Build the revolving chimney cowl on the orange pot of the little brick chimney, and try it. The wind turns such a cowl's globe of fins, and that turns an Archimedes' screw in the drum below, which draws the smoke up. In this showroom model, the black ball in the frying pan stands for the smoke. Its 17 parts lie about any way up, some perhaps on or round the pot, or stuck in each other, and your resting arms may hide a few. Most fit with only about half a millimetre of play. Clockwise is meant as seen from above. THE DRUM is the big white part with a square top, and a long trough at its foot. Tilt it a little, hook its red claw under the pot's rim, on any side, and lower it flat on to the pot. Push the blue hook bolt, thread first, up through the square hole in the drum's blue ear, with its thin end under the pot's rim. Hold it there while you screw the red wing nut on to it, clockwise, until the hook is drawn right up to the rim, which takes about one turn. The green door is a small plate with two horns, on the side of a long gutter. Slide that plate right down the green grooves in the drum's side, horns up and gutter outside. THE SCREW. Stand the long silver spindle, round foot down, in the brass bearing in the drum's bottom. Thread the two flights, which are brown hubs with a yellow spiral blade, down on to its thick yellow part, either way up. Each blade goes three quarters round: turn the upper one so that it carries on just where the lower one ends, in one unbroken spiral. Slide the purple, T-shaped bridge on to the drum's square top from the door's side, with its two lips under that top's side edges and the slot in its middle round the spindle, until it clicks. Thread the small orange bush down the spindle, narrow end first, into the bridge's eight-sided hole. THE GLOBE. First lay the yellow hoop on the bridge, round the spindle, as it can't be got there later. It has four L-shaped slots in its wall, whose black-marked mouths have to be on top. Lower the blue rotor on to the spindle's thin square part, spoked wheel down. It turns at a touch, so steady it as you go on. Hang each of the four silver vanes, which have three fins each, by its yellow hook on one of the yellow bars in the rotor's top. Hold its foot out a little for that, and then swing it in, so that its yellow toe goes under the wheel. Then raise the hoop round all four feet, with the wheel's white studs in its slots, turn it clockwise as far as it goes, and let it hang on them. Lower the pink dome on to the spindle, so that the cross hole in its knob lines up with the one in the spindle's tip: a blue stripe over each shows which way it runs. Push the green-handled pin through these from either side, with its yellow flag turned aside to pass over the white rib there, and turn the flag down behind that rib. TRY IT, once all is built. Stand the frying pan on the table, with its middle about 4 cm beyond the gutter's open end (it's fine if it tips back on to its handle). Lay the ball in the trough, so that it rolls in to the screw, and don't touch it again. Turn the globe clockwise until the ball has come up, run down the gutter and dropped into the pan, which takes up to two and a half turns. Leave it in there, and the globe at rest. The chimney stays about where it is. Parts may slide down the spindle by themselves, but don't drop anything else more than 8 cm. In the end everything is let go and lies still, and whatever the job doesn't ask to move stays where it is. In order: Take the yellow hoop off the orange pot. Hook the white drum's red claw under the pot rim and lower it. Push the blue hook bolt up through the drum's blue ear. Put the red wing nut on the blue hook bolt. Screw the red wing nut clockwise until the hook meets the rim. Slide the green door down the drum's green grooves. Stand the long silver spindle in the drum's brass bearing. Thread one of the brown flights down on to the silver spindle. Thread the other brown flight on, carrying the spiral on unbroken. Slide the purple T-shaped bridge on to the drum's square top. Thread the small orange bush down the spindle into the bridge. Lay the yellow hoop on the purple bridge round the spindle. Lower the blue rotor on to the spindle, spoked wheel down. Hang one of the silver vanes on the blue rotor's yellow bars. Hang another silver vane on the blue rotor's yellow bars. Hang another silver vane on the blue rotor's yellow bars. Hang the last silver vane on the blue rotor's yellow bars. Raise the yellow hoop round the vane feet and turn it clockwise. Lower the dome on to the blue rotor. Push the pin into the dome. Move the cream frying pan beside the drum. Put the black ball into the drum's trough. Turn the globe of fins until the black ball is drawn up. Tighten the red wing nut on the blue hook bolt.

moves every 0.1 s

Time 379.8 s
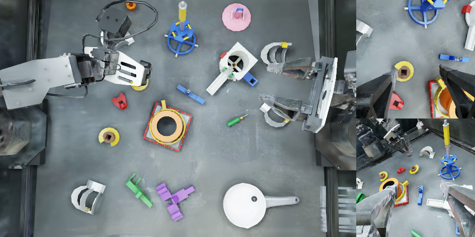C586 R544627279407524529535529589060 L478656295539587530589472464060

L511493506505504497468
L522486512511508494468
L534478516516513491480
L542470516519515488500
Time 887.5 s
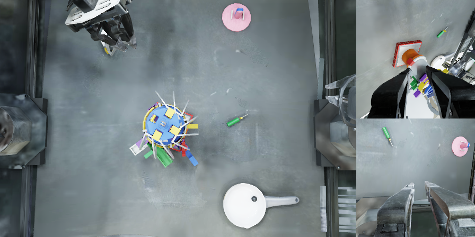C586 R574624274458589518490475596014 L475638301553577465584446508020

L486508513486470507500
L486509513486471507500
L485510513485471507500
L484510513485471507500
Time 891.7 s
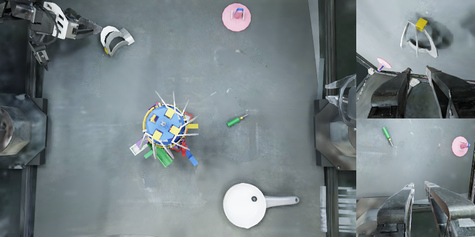C586 R574624274458589519490475596014 L449665323566575506436552557020

L498506493
L499505494
L499505495
L498505495
L499504495
L499504495
L499504495
L499504495
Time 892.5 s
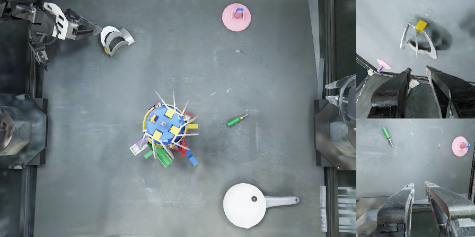C586 R574624274458589519490475596014 L449665322566575505436552557020

L499504495
L499504496
L499504496
L504508497
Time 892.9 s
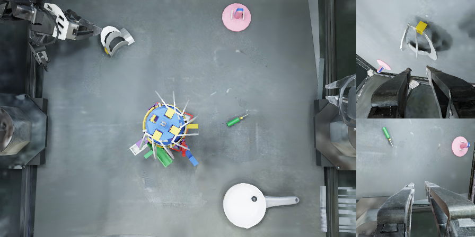C586 R574624274458589519490475596014 L449666322566575504436552556020

L509512498500500500500
L512515500
L512516500
L511514500
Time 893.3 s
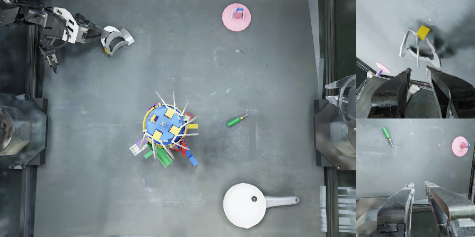C586 R574624274458589519490475596014 L452670322566575504436552556020

L510512501
L508509501
L506505502
L505504502
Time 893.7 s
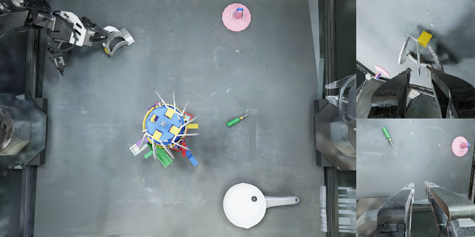C586 R574624274458589519490475596014 L455674321566575504436553556020

L506504503
L507505502
L507505502
L505503503
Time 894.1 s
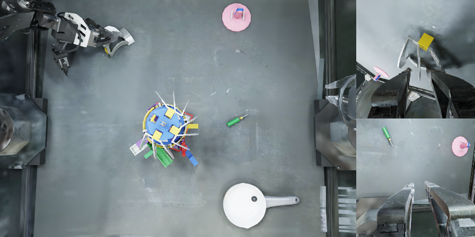C586 R574624274458589519490475596014 L457676321566575504436553556020

L503502501
L502500502
L501499503501500499480
L501499502501500499480
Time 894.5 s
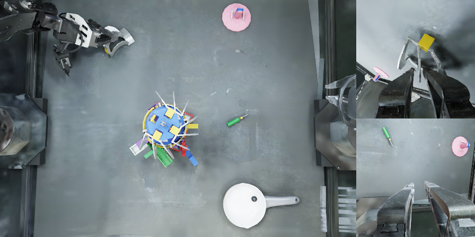C586 R574624274458589519490475596014 L457677321566575504436553556009

L501499502501500499491
hold
hold
hold
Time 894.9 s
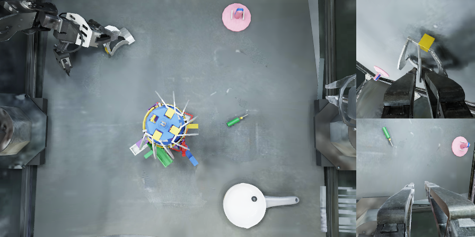C586 R574624274458589519490475596014 L458677322566575504436553556002

hold
hold
hold
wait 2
L501490499501502500499
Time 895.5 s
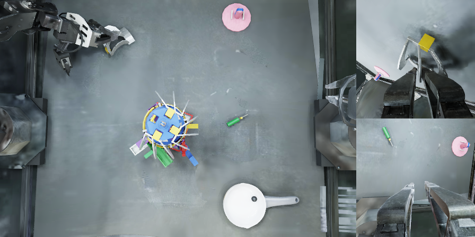C586 R574624274458589518490475596014 L458676322566575505436553556002

L503479498502504500499
L506471496506508500499
L508470494509512501499
L511474489513518502499
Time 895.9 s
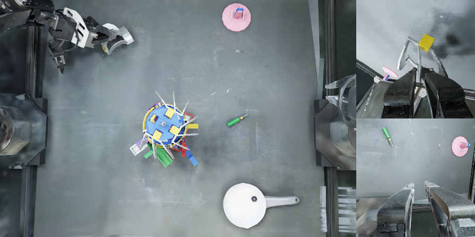C586 R574624274458589518490475596014 L459670319565576502442548566002

L513476486515522502499
L514480484517525502499
L515481483518527502499
L514483482519529502499
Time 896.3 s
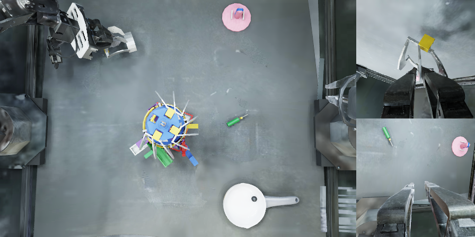C586 R574624274458589518490475596014 L462665314562578498460534585002

L513483482520530501499
L512484482520530501499
L511484482520529501499
L511484482520529501499
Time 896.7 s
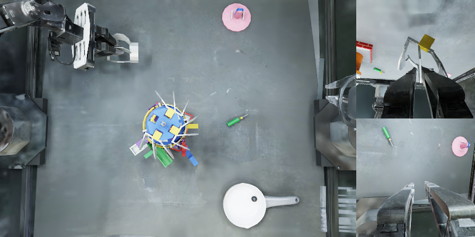C586 R574624274458589518490475596014 L465662306558581493498510599002

L510483483521529501499
L509483484521529501499
L509484484520529501499
L508484484520530500499
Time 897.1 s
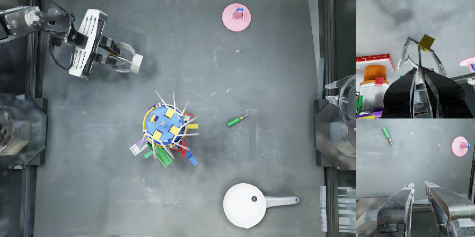C586 R574624274458589518490475596014 L467659300554584492528491595002

L507484486520530500499
L506483486521529500499
L506484487521529500499
L506483487521530500499
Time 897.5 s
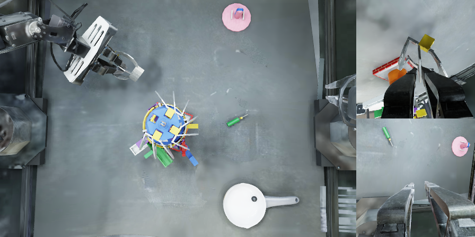C586 R574624274458589518490475596014 L468655294550586492560472575002

L506483488521530500499
L506482490521529500499
L505482490521529499499
L505482491522529499499
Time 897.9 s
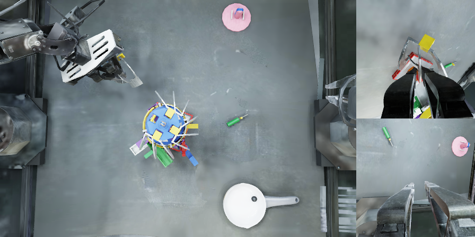C586 R574624274458589518490475596014 L469652288546589495582460542002

L505481491522529499499
L505480491522530500499
L505479492522530499499
L505478494522529499499
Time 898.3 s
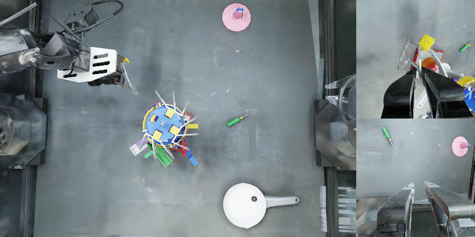C586 R574624274458589518490475596014 L469648284544590500590456500002

L505478494522529499499
L505478495523528499499
L505477495523528499499
L506475495523529499499
